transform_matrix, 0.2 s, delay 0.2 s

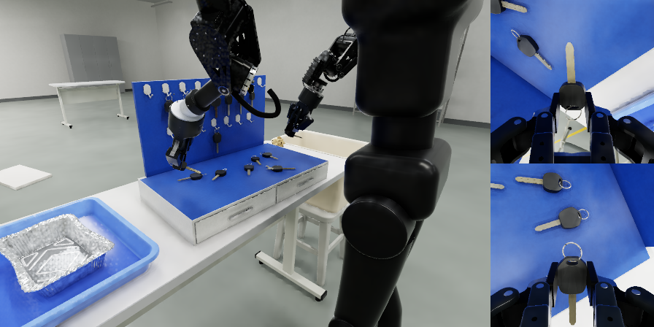R 351 -175 165, 40 23 -89, 84 -48 25, 30. L 370 282 170, 49 -11 -87, -46 81 -36, 29. Camera -186 624 410, 64 -67 -36, -72 -69 0
right matrix: 0.367 0.841 0.397 0.351 0.848 -0.478 0.230 -0.175 0.383 0.253 -0.889 0.165; gripper: 0.030
left matrix: -0.740 -0.462 0.489 0.370 -0.576 0.810 -0.106 0.282 -0.347 -0.360 -0.866 0.170; gripper: 0.029

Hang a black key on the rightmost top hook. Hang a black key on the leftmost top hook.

right matrix: 0.407 0.778 0.479 0.367 0.781 -0.568 0.259 -0.176 0.473 0.268 -0.839 0.185; gripper: 0.016
left matrix: -0.724 -0.396 0.565 0.386 -0.531 0.843 -0.089 0.276 -0.441 -0.364 -0.820 0.188; gripper: 0.013
